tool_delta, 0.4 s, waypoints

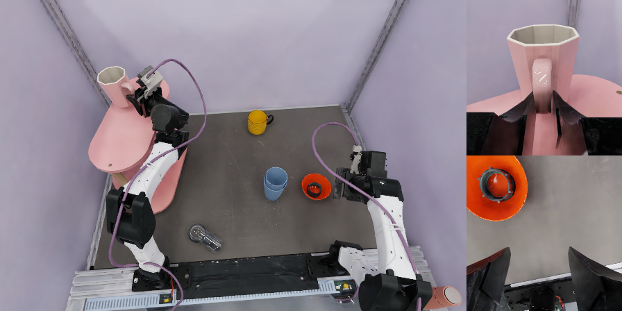R 373 818 364, 8 88 48, 99 0 -17, 67. L -326 542 581, -82 -23 52, 53 2 85, 16. Camera 972, -2 84 55, 100 2 0

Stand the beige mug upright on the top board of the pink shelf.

R500500500500500500499 L491514499494503501484
